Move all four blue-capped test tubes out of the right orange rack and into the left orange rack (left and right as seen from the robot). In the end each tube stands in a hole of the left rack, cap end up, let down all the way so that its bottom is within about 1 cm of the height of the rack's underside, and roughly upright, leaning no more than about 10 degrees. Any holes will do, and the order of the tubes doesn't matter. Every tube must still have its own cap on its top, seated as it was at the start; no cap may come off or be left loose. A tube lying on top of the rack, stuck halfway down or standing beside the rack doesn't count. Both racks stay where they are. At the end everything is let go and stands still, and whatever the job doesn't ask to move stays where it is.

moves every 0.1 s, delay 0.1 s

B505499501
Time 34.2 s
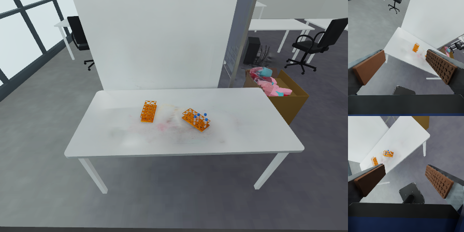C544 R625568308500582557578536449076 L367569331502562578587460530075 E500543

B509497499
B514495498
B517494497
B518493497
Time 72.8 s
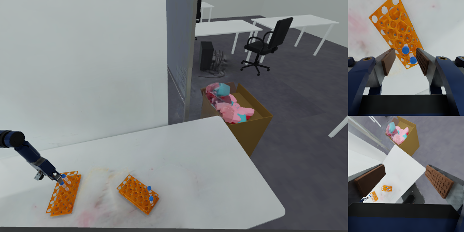C543 R628566308500582557578536449076 L352707349500600500407500537041 E500543

L551512504497521497500
L576515505497532496500
L594515505498540495500
L608512504498546495500
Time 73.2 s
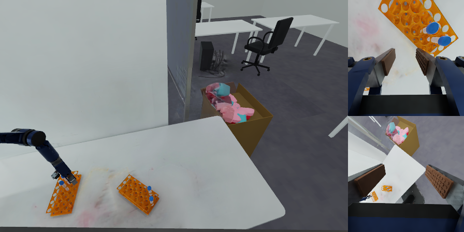C543 R628566308500582557578536449076 L375712350503600496427505568041 E500543

L615507501499550496500
L618501498501553496500
L615495494502554497500
L608490492504552498500
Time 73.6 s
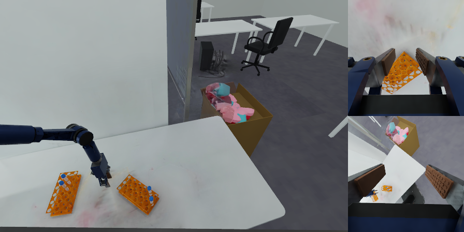C543 R628566308500582557578536449076 L427714349503600492506507600041 E500543

L599487490505548498500
L584485488505543500500
L569485488504536501500
L551488490504526501500
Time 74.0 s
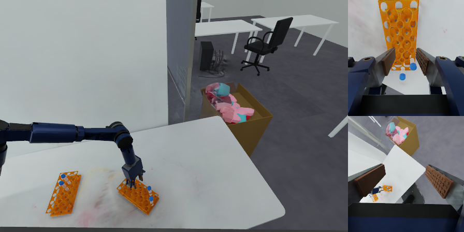C543 R628566308500582557578536449076 L459709345500600497560502580041 E500543

L530493494503515500500
L512497497501506500500
hold
hold
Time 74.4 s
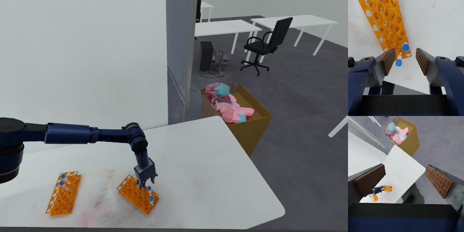C543 R628566308500582557578536449076 L470707342500600500575500567041 E500543

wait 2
L500505500
L500510500
L500512500
L500512499
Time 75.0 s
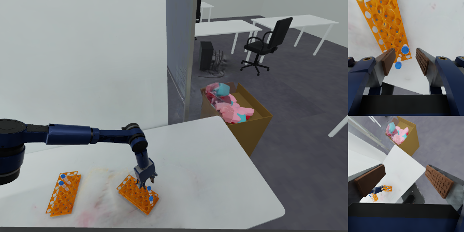C543 R628566308500582557578536449076 L469709343499600501574500567041 E500543

L500512499
L500512500
L500512500
L500512499
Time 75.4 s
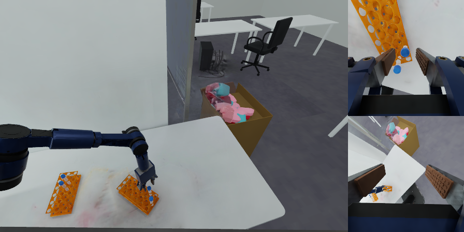C543 R628566308500582557578536449076 L469714343499600501574500567041 E500543

L500511499
L501509499
L501506499
L500504499
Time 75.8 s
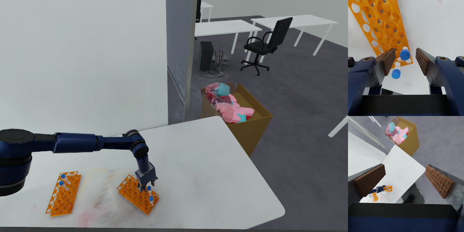C543 R628566308500582557578536449076 L469718343499600501574500567041 E500543

L499501501500500500470
L499499503500500500470
L499499502500500500479
L500500500500500500493
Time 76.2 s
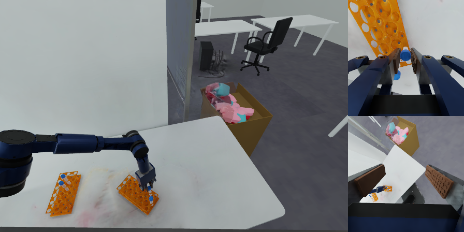C543 R628566308500582557578536449076 L469718343499600501574500567020 E500543

L500497500500500500493
L500493500500500500493
L500489500
L500487500
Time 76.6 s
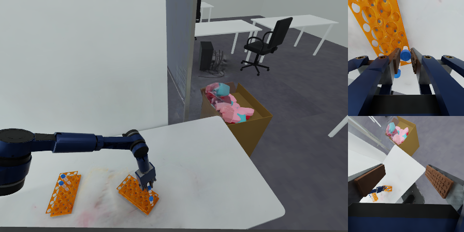C543 R628566308500582557578536449076 L469717343500600500575500567020 E500543

L501487500
L501486501
L500486500
L500486500
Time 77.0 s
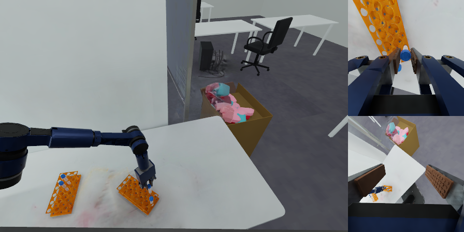C543 R628566308500582557578536449076 L469711343500600501575500567020 E500543

L500486501
L500486501
L500487501
L500487501
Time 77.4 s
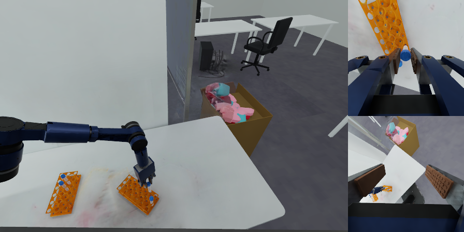C543 R628566308500582557578536449076 L469704343499600501575500567020 E500543

L500486501
L500486500
L500486500
L500487501
